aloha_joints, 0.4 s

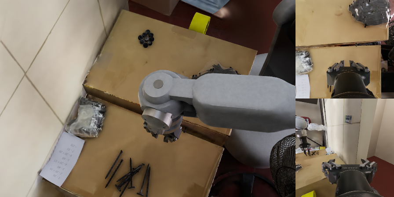R joints -105 57 70 134 42 -32 -22, 422 -329 197, 93 28 -25, 29 -96 1, 102. L joints 147 67 -91 -61 -19 -12 74, 600 132 54, -2 -4 -100, -67 74 -2, 21. Camera 744 373 961, -16 -37 -92, -92 40 0
[2.572, 1.169, -1.590, -1.073, -0.330, -0.209, 1.286, 0.21, -1.826, 0.999, 1.220, 2.346, 0.740, -0.561, -0.386, 1.00]

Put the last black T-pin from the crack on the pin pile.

[2.566, 1.092, -1.549, -1.111, -0.502, -0.289, 1.305, 0.21, -1.826, 0.999, 1.220, 2.346, 0.740, -0.561, -0.386, 1.00]
